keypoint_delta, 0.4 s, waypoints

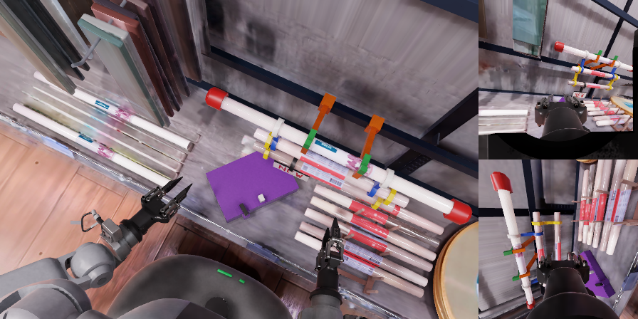R 229 1012 135, 20 37 91, -17 92 -34, 52. L -145 1037 253, 64 26 72, 76 -25 -60, 34. Camera 1291, 0 96 29, 100 0 0

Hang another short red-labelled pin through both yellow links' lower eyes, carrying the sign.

done
